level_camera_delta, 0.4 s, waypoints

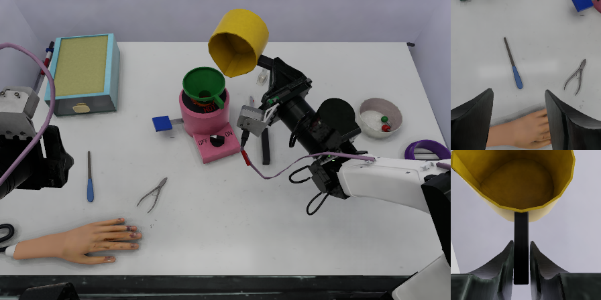R 101 481 475, -58 -13 80, 12 -99 -7, 14. L -305 508 281, 6 58 81, 100 1 -8, 54. Camera 727, 0 86 51, 100 -1 0

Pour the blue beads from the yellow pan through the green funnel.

R571507482462513529486 L500500500500500500501
